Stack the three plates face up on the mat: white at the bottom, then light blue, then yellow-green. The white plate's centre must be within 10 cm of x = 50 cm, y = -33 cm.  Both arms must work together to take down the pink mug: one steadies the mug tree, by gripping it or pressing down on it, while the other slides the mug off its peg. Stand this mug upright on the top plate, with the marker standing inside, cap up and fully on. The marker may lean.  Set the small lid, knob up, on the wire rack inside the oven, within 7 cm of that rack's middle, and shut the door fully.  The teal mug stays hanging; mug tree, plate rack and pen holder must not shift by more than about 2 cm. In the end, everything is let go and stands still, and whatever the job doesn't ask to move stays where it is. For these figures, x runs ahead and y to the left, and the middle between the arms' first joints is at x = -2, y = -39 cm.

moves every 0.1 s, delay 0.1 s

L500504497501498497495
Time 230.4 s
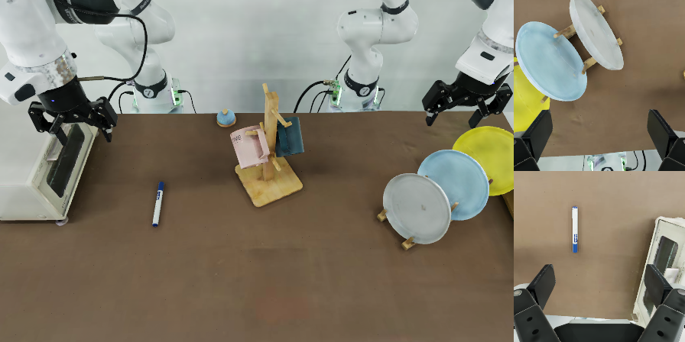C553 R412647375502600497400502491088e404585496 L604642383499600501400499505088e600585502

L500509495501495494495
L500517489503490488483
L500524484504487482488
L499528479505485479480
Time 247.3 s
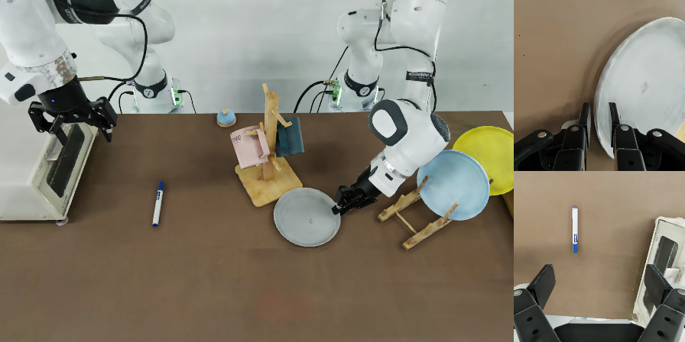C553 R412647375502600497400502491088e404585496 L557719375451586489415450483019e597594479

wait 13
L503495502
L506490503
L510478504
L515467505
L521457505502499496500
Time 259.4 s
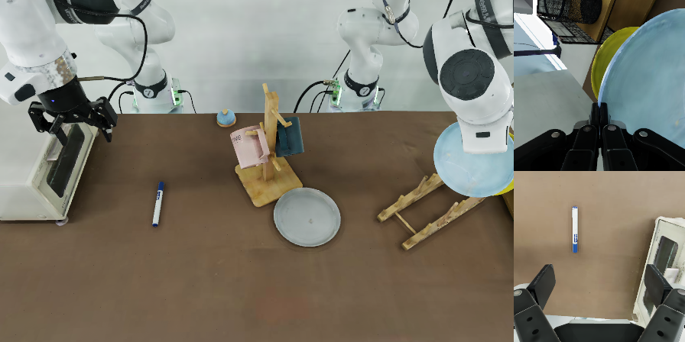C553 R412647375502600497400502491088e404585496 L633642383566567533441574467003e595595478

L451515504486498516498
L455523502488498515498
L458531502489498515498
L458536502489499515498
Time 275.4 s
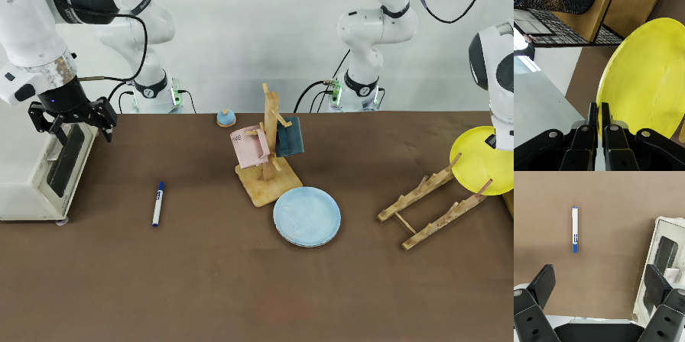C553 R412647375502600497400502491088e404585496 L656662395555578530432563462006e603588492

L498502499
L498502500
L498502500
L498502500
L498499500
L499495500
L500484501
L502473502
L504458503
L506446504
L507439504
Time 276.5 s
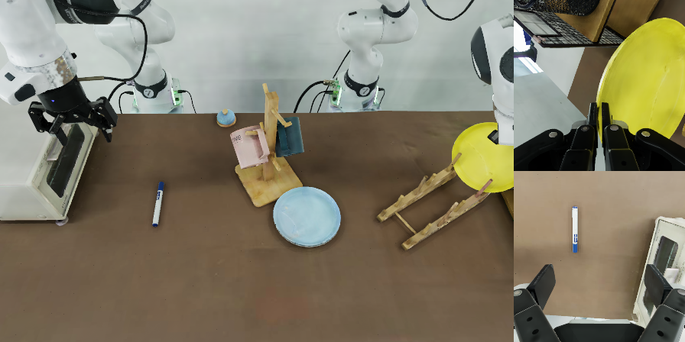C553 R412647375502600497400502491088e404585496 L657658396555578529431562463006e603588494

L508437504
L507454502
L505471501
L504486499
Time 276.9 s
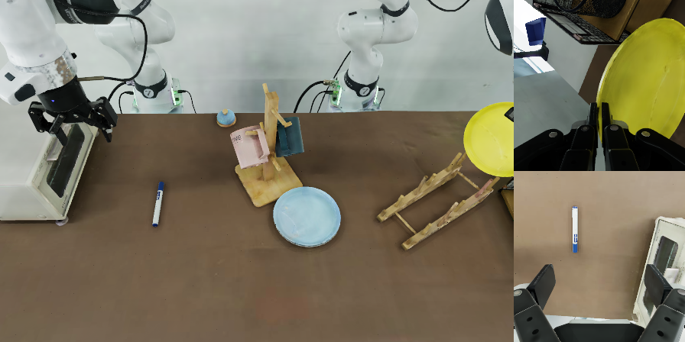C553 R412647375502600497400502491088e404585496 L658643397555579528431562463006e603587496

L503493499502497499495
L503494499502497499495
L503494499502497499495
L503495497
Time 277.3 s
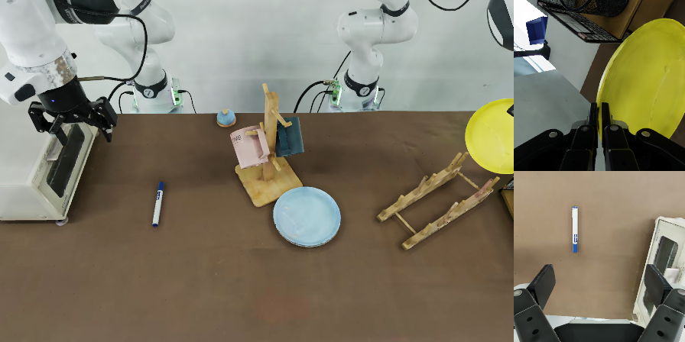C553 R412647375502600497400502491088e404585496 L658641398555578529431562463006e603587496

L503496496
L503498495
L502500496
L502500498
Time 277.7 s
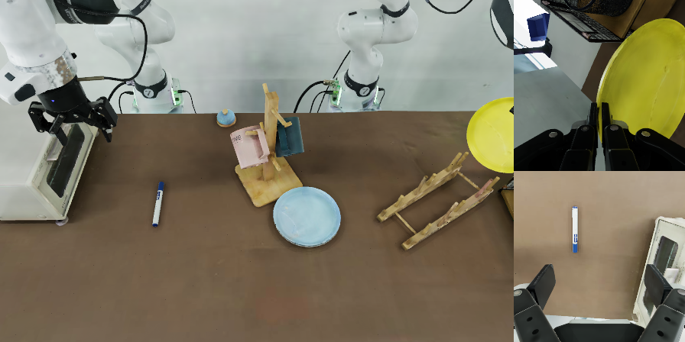C553 R412647375502600497400502491088e404585496 L659640397554578531432562462006e603588494

hold
L501499502
L500498502
L500498502
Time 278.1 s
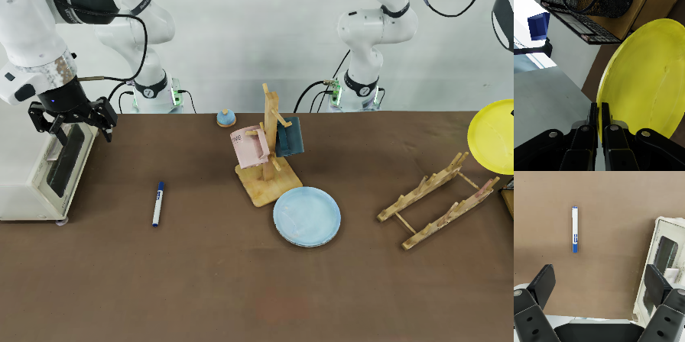C553 R412647375502600497400502491088e404585496 L659640396555578531432563462006e603588493

L500498502
L500499502
L500499502
L499499502
L499499502
L499499502
L497496502499501501495
L495493502
L489488501499502504495
L483483500498502506495
L472484496497502509495
L461487493496502513495
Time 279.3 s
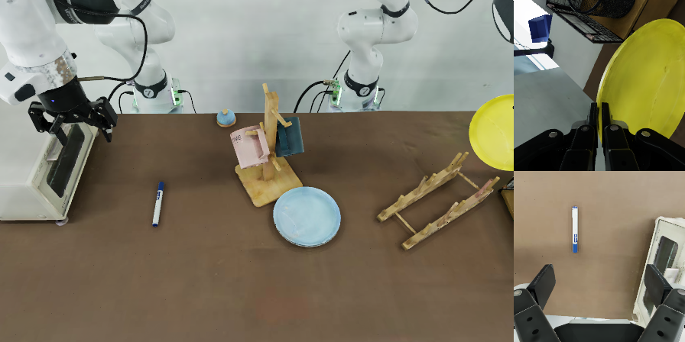C553 R412647375502600497400502491088e404585496 L658637397554578530431562463006e603588494

L452497489495502515495
L448505487494502516495
L452510488495502515495
L453516489495501515495
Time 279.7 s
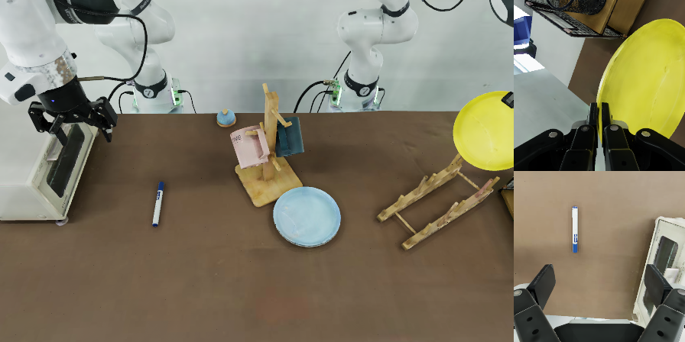C553 R412647375502600497400502491088e404585496 L648634395547584525425554462006e602587495

L453520488494500515495
L451524487493499515495
L463520489493499511495
L462524491493498511495
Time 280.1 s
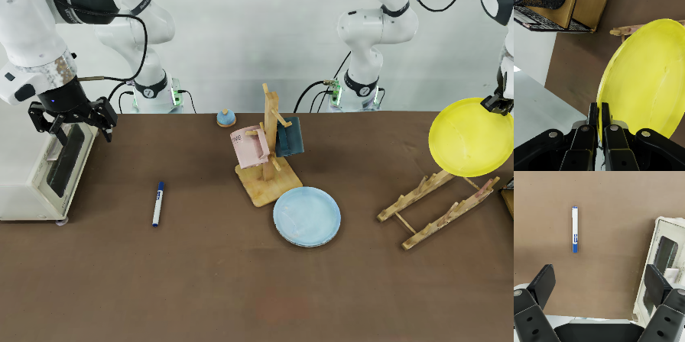C553 R412647375502600497400502491088e404585496 L634638391536591521417542463006e601587495

L460528492493498512495
L454531492492498514495
L463525496493498511495
L462526497493498511495
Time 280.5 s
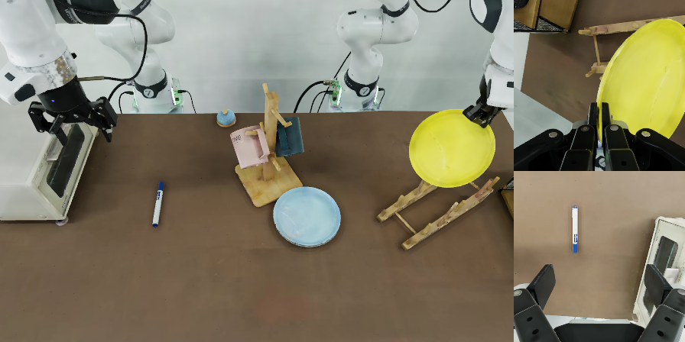C553 R412647375502600497400502491088e404585496 L625645388528594517413532462006e600587496

L460528497493497512495
L455532496492497514495
L463526498494497511495
L463527498493497512495
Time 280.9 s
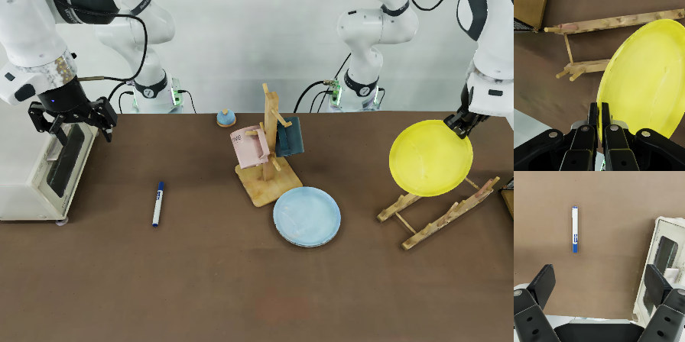C553 R412647375502600497400502491088e404585496 L616652386520597513411523461006e600587497

L460528498493496513495
L456531496492496514495
L465525499494496511495
L464526500494496511495
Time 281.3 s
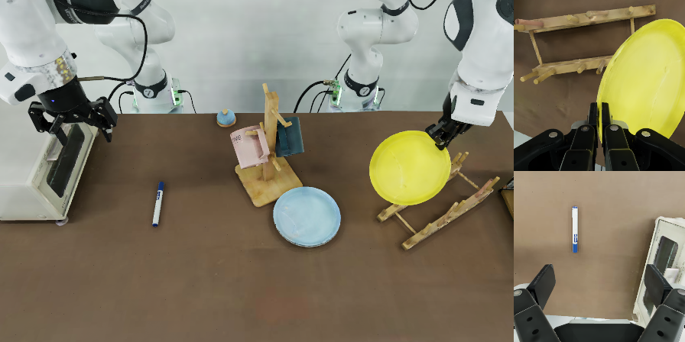C553 R412647375502600497400502491088e404585496 L606659384510599508409513461006e600586499

L462526499493496513495
L457530498492495514495
L466524500494495512495
L466525501494495512495
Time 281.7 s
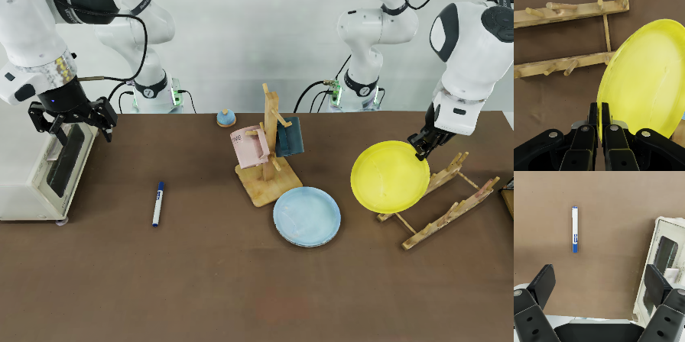C553 R412647375502600497400502491088e404585496 L597667382501600503408503461006e599586500

L464525500493495513495
L459528499492496514495
L467522501494496512495
L467523502494497512495
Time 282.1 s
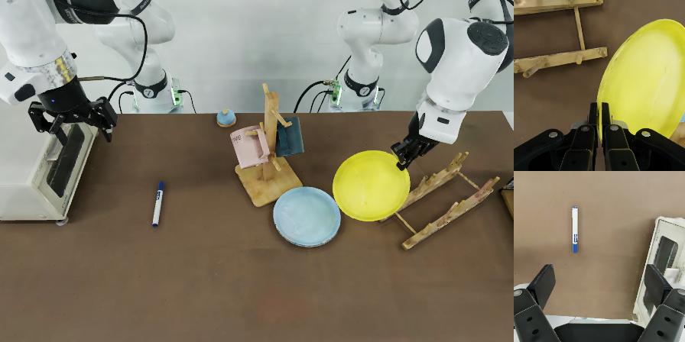C553 R412647375502600497400502491088e404585496 L588675381492600498409492460006e599586500

L466524500493497513495
L463528499492497515495
L471522501493497512495
L471524501494497512495
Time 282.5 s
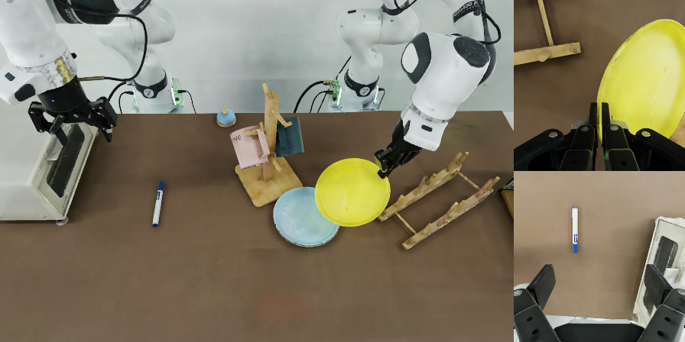C553 R412647375502600497400502491088e404585496 L578683380482598493410481460006e598586500

L469525499493496513495
L465528498492496515495
L463533497492496516495
L463536497492496515495
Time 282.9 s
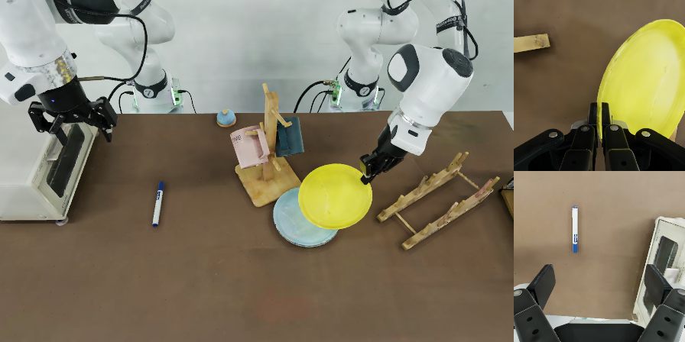C553 R412647375502600497400502491088e404585496 L569690380471595487413468462006e597586500

L470532496494496513495
L474532495495495511495
L479529494495495510495
L485524493496495509495
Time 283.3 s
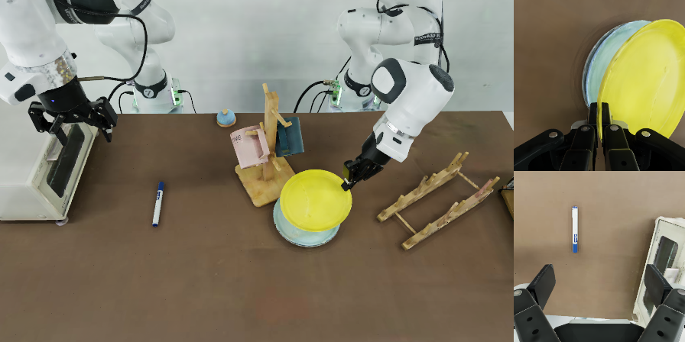C553 R412647375502600497400502491088e404585496 L559699381460590482418456465006e596587498

L490523494497495507495
L495521494498495505495
L498516494498495504495
L500516495499495503495
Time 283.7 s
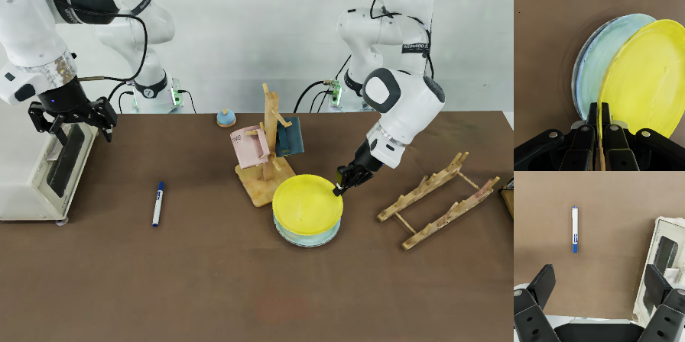C553 R412647375502600497400502491088e404585496 L555704380455587480420450466006e595588494

L501515495499495502495
L501515496499495502495
L502512496499495502495
L502513496499495502495
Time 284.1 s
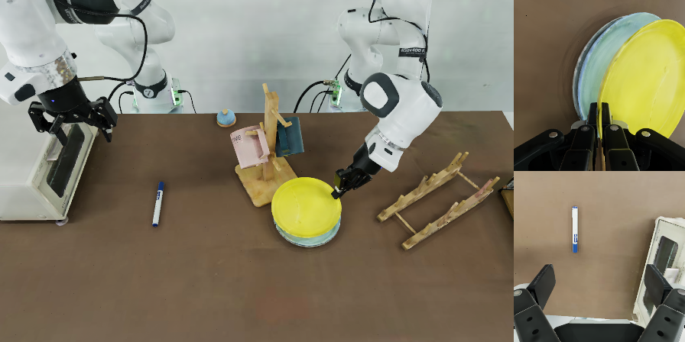C553 R412647375502600497400502491088e404585496 L554707380454586480420450466006e594588492

L502513496500495501495
L502514496500495501495
L502513496500495501495
L502510496499495502495
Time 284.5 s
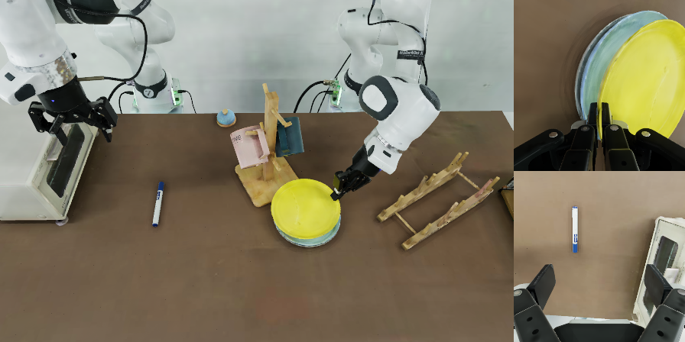C553 R412647375502600497400502491088e404585496 L554709380454586480420450466006e594589491

L502508495499495502495
L502506495499495502495
L503506496499494501495
L502505496499494501495
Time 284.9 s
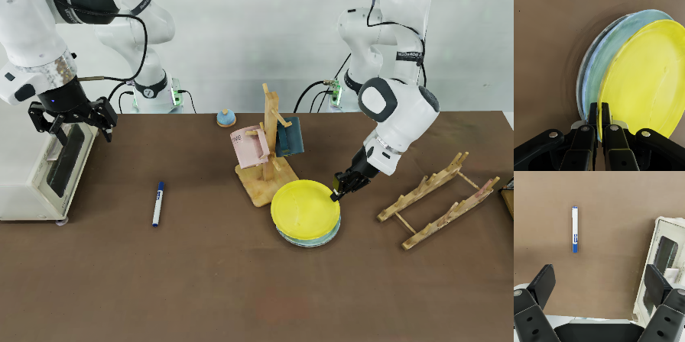C553 R412647375502600497400502491088e404585496 L554710380454586480421450466006e594589490

L502505497500496501495
L501504499
L501502499
L501500499500499500514
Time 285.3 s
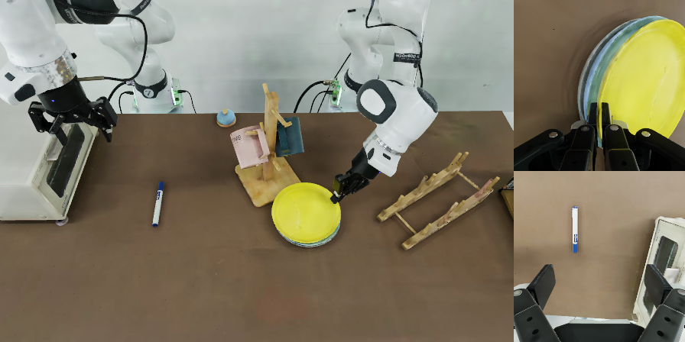C553 R412647375502600497400502491088e404585496 L554711380454586478422449463006e594589489

L501500499500499500514
L501500499500500500514
hold
hold
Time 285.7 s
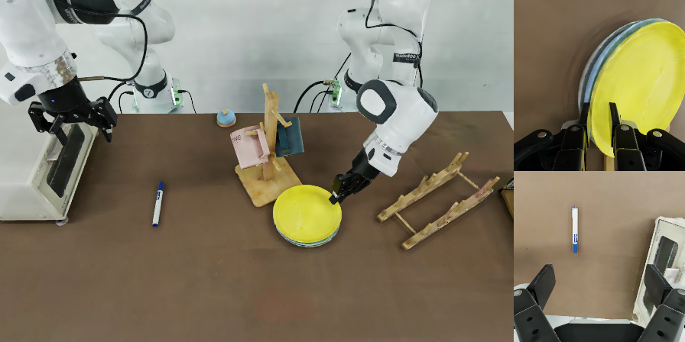C553 R412647375502600497400502491088e404585496 L555711379454586477423449463020e594589489

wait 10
R510504505498498501495 L502495502
R520508510496497502495 L505490503
R531512516493495503488 L507481504
R538515524491494504492 L509472505
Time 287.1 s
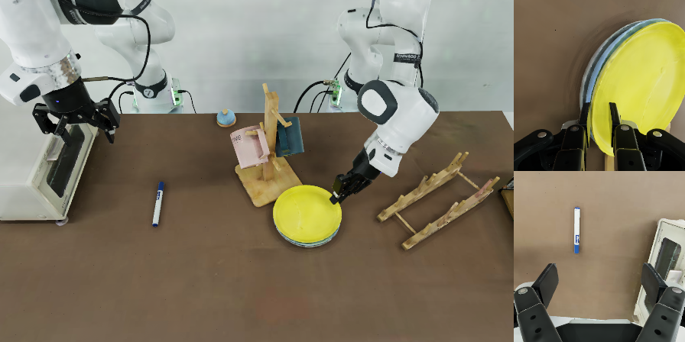C553 R415648374502600496401502489083e405585497 L555712379454586478423449463020e594589490

R539516530490494505493 L511465507
R528511529491495505500 L510468508
R526511530491495504493 L507462511
R526512530490495504493 L503458513502499497500
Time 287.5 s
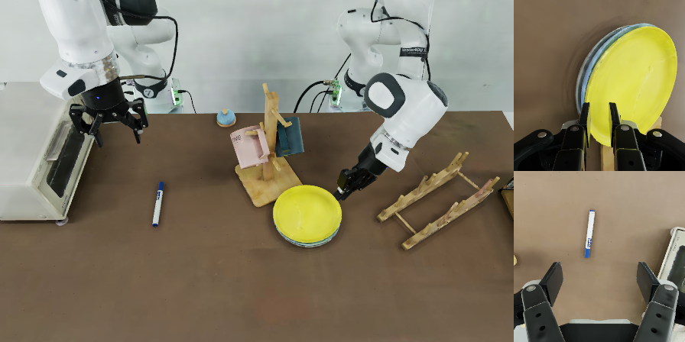C553 R427652379499599489402497483075e406583505 L557705379453585477423447465020e595588493

R530514531489495504494 L500453515502499496500
R524512527491496504500 L500459514502498497500
R525512529491496503494 L496458515502499496508
R526511530490495503494 L493458517502499495508
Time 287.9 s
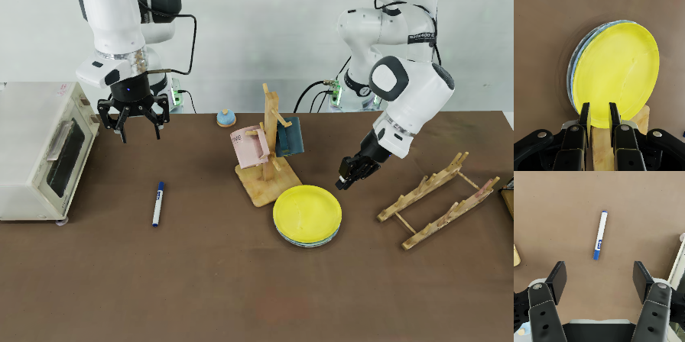C553 R437655385497598482403493478068e406583513 L556694381454586478421449465020e596586500

R530513531489494503494 L489455518503500493507
R523510527491496503500 L489462515502499494500
R524510529490496502494 L487460515502499494505
R524510528489495502494 L487459515502500494505
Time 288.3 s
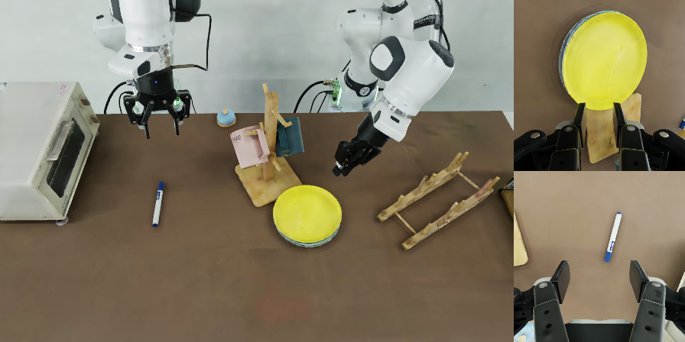C553 R447659391497597474404490473062e405583520 L553684384458589481418454465028e596585507

R528512530488494502494 L485455516503500493500
R522510527490495502500 L488462513502499495500
R523510528489495501493 L486461513502499494500
R524510527488495500493 L486461514502499494500
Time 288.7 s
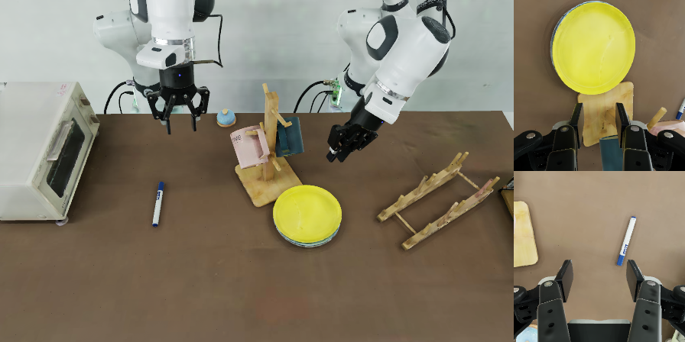C553 R456662398498594466406486468056e405584526 L549673387462591484416458466033e595584512

R528512528487494500494 L483457515502500492500
R521510525489495500500 L486463512501499494500
R522511524489495500493 L485461512501499493508
R524511522487494499493 L484461513502499493508
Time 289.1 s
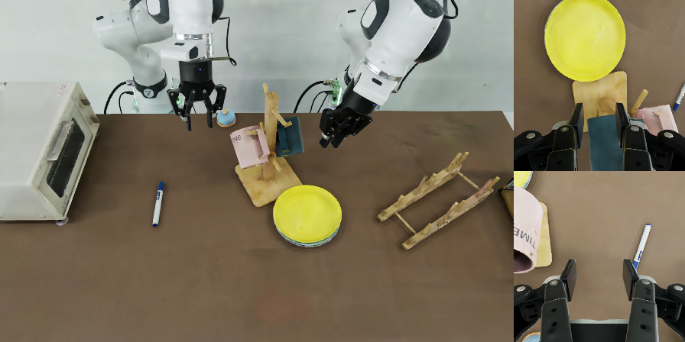C553 R466666404500591458408484464049e405584531 L543663390466593486413463467033e595584515

R529513522486493498493 L482457514502499492507
R520511519489495498500 L486465511501499493500
R519512516488495498500 L484464511501499493500
R519511511487494497500 L483464512502499492500
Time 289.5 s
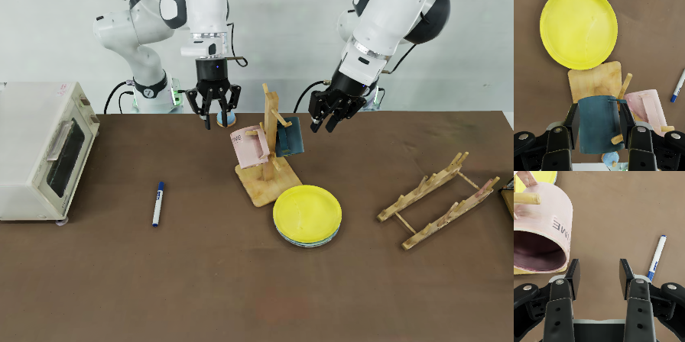C553 R476670408505586449410482460042e406585534 L538654393470595489411468468041e594584516

R523514509485493496500 L479459513502499491500
R514511507488495497500 L483467509501498493500
R503508504492497498500 L479468507501499492509
R496502502496499499500 L477470506502499491509
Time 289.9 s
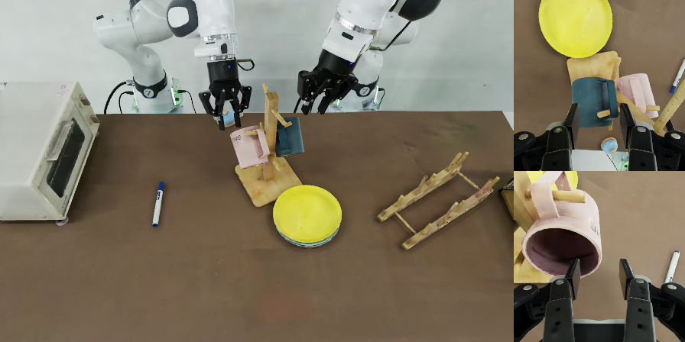C553 R484673410511580441412481457042e408586535 L532645398475596491409474469041e593584516

R493498500497500500500 L472467507503500490508
R493497500497500500500 L477474502502499492500
R494497500497500500500 L473479501502499492505
R494497501 L472485500503499491505
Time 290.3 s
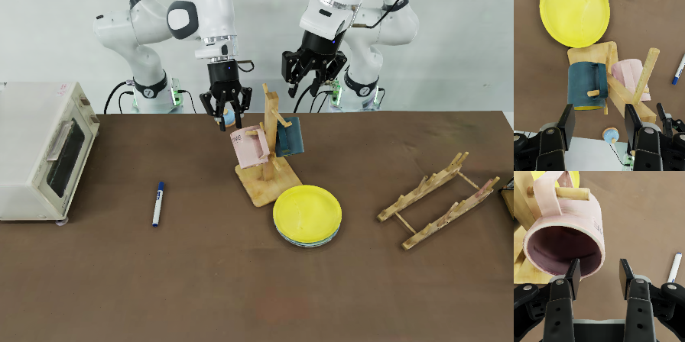C553 R484674410513579440412480456042e408586536 L525636402483598494406482471050e591584513

R494498502 L471487502503499490505
R495498502 L471488501503499491500
R497499502 L475493499502499492500
L480498497501499493500
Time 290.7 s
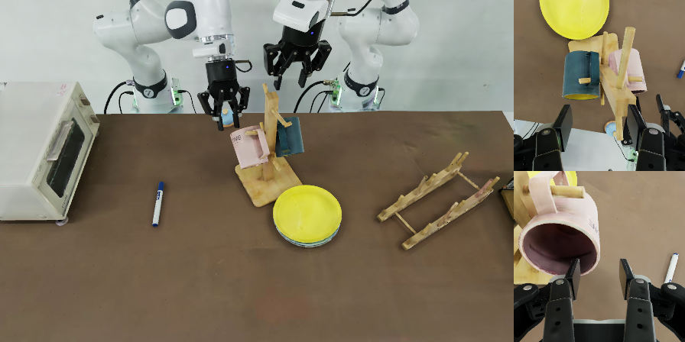C553 R483674411513578438412479456042e408586537 L517633405490599498405490472055e589585507

L485501496501499494500
L487502497500498494500
R502501499 L489501498500498494500
R502501499 L489500498500498495500
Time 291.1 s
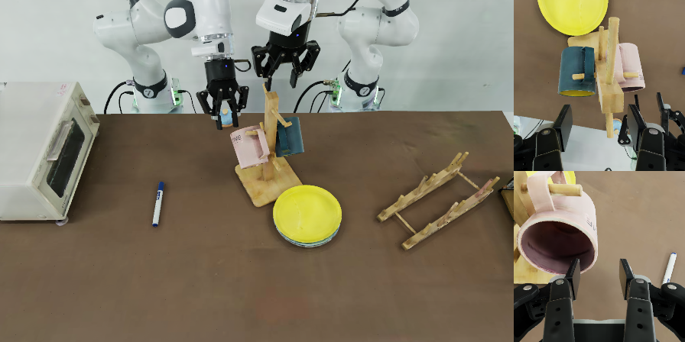C553 R482673411512577438412479457042e408586538 L513634406494600500404495474055e587587501

R502501499 L489500499499498495500
R502501499 L489500498499498495500
R502501499 L492500498499497495500
R502501499 L494498497499497496500
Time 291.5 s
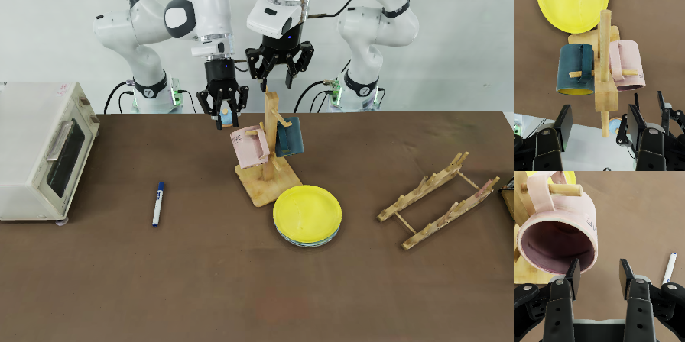C553 R482673411512577438412479457042e408586538 L511635406497600502403498474055e586587499

R502501499 L496497496498497497500
R502501499 L497496496498497497500
R502501499 L497496496498497497500
R502501499 L497497497498497497500
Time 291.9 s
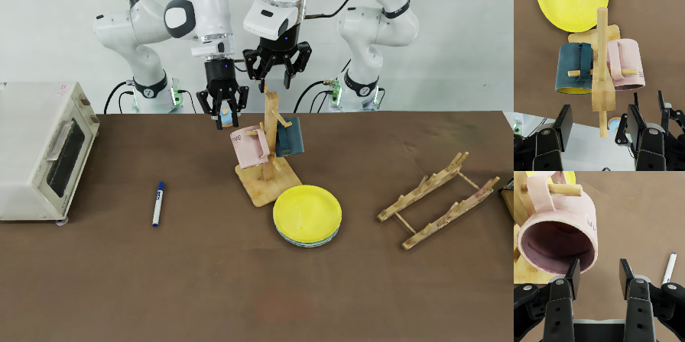C553 R482673411512577438412479457042e408586538 L510635406498600502403499474055e585588498

R502501499 L497497497498498498500
R502501499 L497499498
R502501499
R502501499
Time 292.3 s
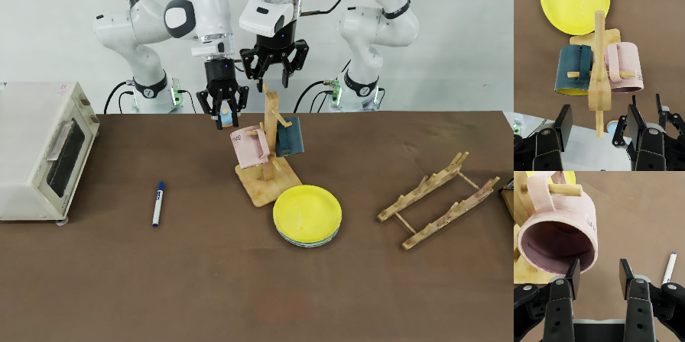C553 R482673411512577438412479457042e408586538 L509635406500600500404500472055e584588497

R502501499 L502500499
R502501499 L502500500
R502500499
hold
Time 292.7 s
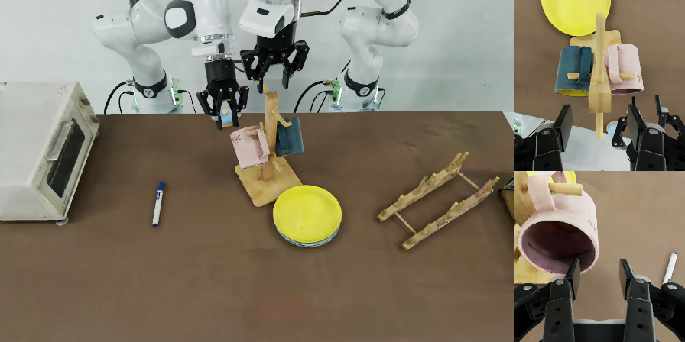C553 R482674411512577438412479457042e408586538 L510635405500600500404500472055e584588497

hold
hold
hold
hold
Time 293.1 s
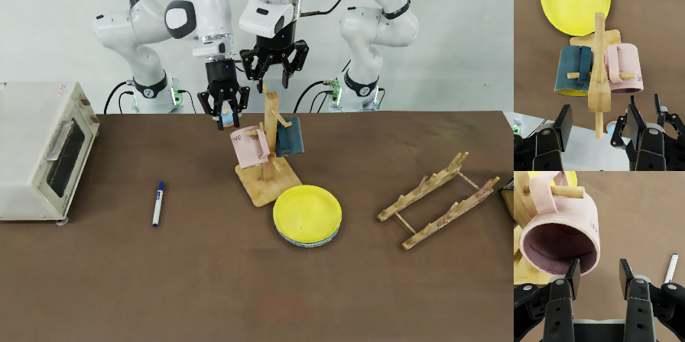C553 R483674411513577438412480456042e408586537 L509635405500600500404500472055e584588497

hold
R500502498 L501503500
R501504495 L501507499
R505508489500502501500 L501515498
R508512483 L501524497
R510513481 L500529496
R510514481501501500500 L499529496
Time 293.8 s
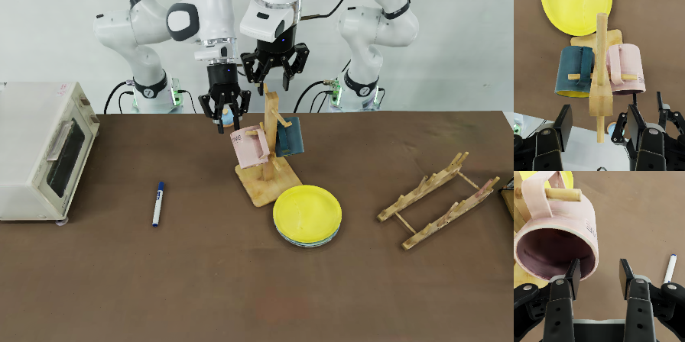C553 R483675409511577437412478458042e410586536 L510636405501600501404501472055e584588497

R508510487 L499521497
R506505492 L499513498
R504501497 L500507498
R502499500 L500505498
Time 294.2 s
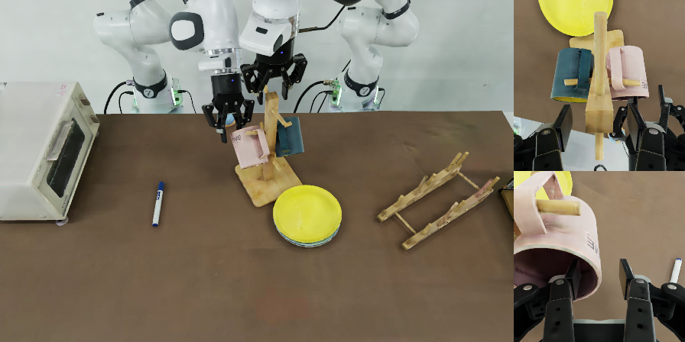C553 R485679404510578438412478459042e414585529 L510642405501600501404502471055e584588496

L500505498
L500504500
L501503501
L502501502
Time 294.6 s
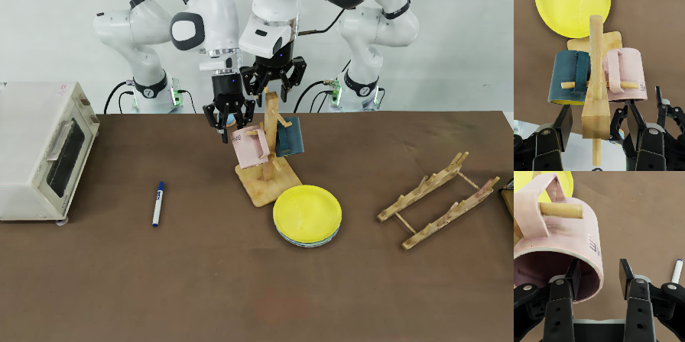C553 R486679404510578438412479458042e414585528 L509643404501600500404501472055e584588496

R499499500500500500460 L502499502500501501460
R499499501500500500460 L502498502500500501460
R499499501500500500460 L502497503500500501460
R499499501500500500476 L501498503501500501464
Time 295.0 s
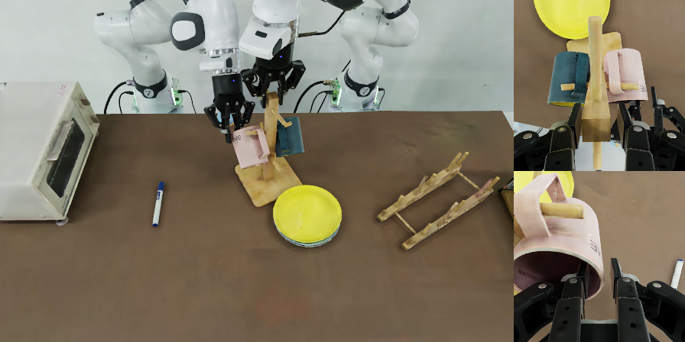C553 R486678404510578438412479458017e415585528 L509644404501600500404500473031e584588497

R499500501500500500490 L500498503501500501475
R498500501500500500490 L499498502501500501475
R498500501500500500490 L499498502501500501475
R498500501 L499498502
R498500501 L499498502
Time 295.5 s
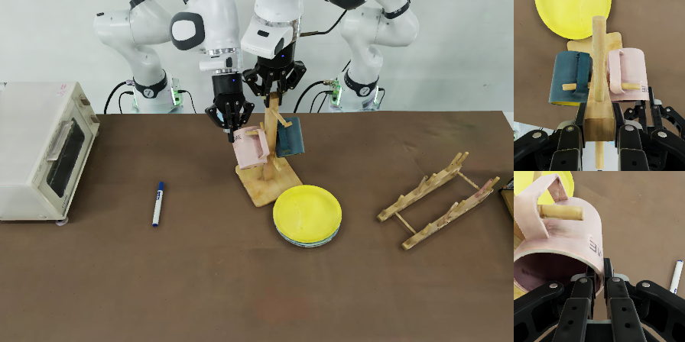C553 R486678404511578438412479458010e414585528 L510644404500600500404500472025e585588498

R498500501 L498498502
R498500501 L498498502
R498499502 L498498502
R498498502 L498498502
R495495503 L498498501
R492492503 L499498501
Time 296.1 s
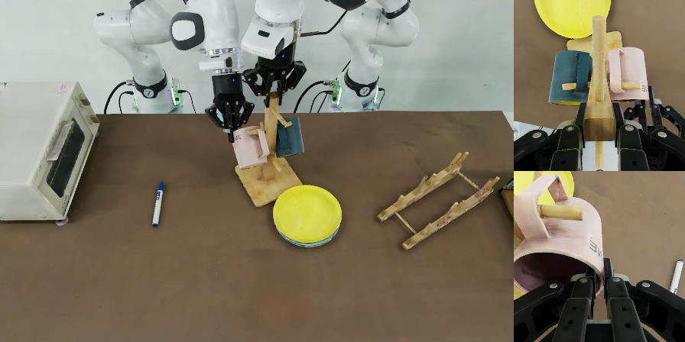C553 R486678404511578438412479458010e414585528 L510644404500600500404500473025e585588498

R484489500 L499498501
R478487498
R472486496 L501499499
R469486496 L502499498
